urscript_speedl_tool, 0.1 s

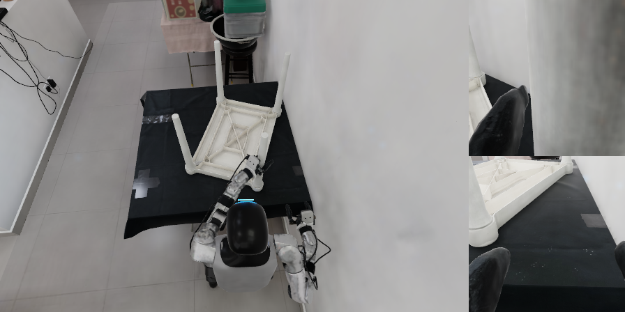R 274 1044 410, -14 16 98, 99 -1 15, 74. L 137 936 597, 74 -1 68, 68 -2 -74, 45. Camera 1159, -1 84 55, 100 1 0

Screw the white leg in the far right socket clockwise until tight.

speedl(in_tool([0.000, 0.000, 0.000, 0.00, 0.00, 0.00]), a=5) # right
rq_move(11) # right
speedl(in_tool([0.003, 0.001, -0.006, 0.00, 0.00, 0.00]), a=5) # left
rq_move(113) # left
